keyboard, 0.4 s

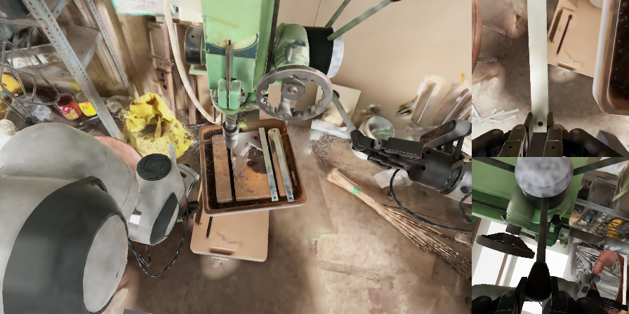R 258 519 313, -93 -7 35, 3 96 27, 32. L -172 875 268, -3 100 1, 98 2 18, 20. Camera 1040, 0 88 48, 100 0 0

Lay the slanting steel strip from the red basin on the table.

R> x32 L> d29 f4 s20 e16 x20
